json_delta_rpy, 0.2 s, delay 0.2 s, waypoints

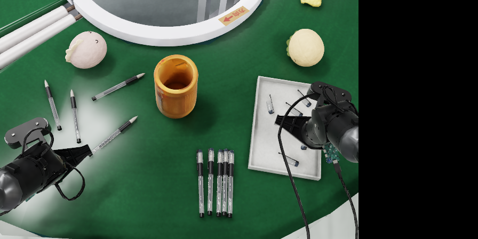R 376 -303 39, 28 -12 -95, 39 92 0, 25. L 301 239 38, 33 18 -93, -49 87 0, 20. Camera 7 -9 850, 45 -1 -89, 0 -100 2

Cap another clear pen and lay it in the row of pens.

{"right": {"position": {"x": -0.1, "y": 0.9, "z": 0.1}, "rotation": {"roll": 0.2, "pitch": -0.2, "yaw": 0.1}, "grip": 0.31}, "left": {"position": {"x": -0.1, "y": -0.5, "z": -1.2}, "rotation": {"roll": 0.3, "pitch": -0.2, "yaw": -0.5}, "grip": 0.25}}
